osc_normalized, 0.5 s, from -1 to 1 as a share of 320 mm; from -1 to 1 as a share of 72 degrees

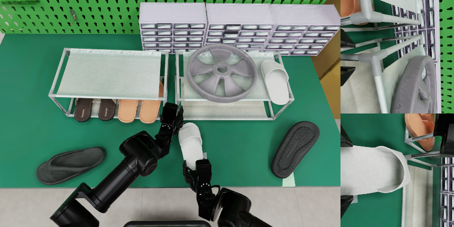R 402 -105 56, 83 9 -55, 10 -99 0, 72. L 605 -27 147, 89 -25 -37, -26 -96 0, 29. Camera 153 1 969, 46 0 -89, 2 -100 1

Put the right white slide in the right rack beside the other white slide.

[0.005, -0.008, 0.000, 0.000, 0.000, -0.003, 0.40, 0.049, -0.014, -0.021, -0.003, 0.003, 0.001, 1.00]
